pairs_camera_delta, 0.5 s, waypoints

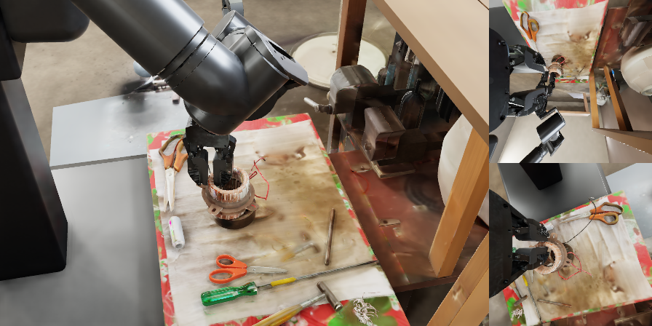R -68 34 1141, -1 73 68, 99 9 -7, 13. L -18 -272 1174, 17 96 -23, 11 -25 -96, 41. Camera 923, 0 -73 -68

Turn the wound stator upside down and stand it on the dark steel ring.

R: position x=+4 y=+0 z=+2 rotation rx=+0.0 ry=+0.4 rz=-0.7 grip=-13 | L: position x=+0 y=+0 z=+0 grip=+1
